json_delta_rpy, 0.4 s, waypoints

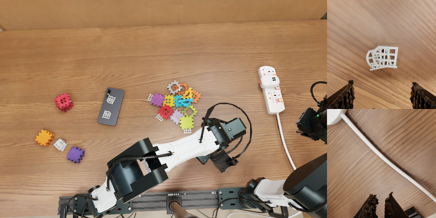R 202 -427 144, -1 1 -100, -67 -75 0, 6. L 170 -118 54, 2 -4 -100, -65 76 -5, 53. Camera 33 32 908, 33 0 -94, -4 -100 -1

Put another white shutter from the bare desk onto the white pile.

{"right": {"position": {"x": 0.1, "y": 0.0, "z": 0.0}}, "left": {"position": {"x": -5.4, "y": -19.0, "z": -16.0}, "rotation": {"roll": 0.4, "pitch": 0.3, "yaw": -2.2}, "grip": 0.63}}
